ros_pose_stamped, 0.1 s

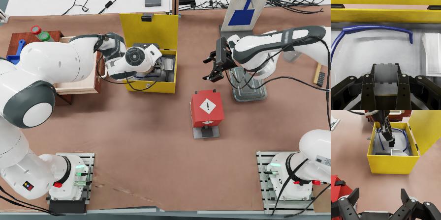R 455 -149 171, 7 70 -71, 99 -10 0, 88. L 523 122 107, 43 -5 -90, -9 -100 2, 35. Camera -39 5 1038, 32 4 -95, -1 -100 -5
right_pose: {position: {x: 0.4550, y: -0.1489, z: 0.1710}, orientation: {x: -0.686, y: -0.621, z: -0.283, w: 0.253}}
right_gripper: {position: 0.0884}
left_pose: {position: {x: 0.5229, y: 0.1216, z: 0.1068}, orientation: {x: 0.974, y: -0.042, z: 0.220, w: 0.018}}
left_gripper: {position: 0.0352}

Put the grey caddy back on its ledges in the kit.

right_pose: {position: {x: 0.4550, y: -0.1490, z: 0.1709}, orientation: {x: -0.686, y: -0.621, z: -0.283, w: 0.253}}
right_gripper: {position: 0.0879}
left_gripper: {position: 0.0061}
